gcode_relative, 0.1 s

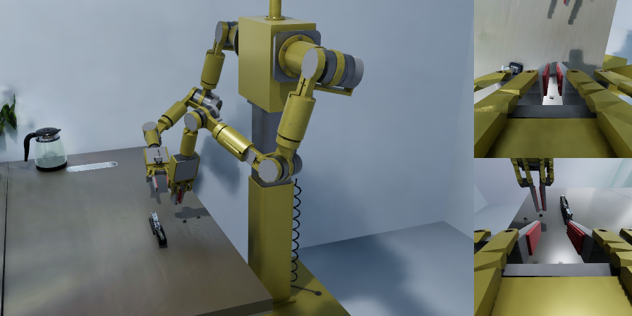R 411 -67 75, 7 92 -39, 100 -8 1, 42. L 385 48 67, 8 -37 -93, -98 -21 -1, 11. Base. Camera 810 1784 872, -33 -88 -34, -94 35 0

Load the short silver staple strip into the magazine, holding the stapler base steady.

T1 G91 G1 X4.6 Y4.4 Z0.6 A-0.1 B-0.1 C0.1 S44.5
T2 G91 G1 X2.5 Y4.7 Z0.5 A0.3 B0.0 C-0.8 S4.9
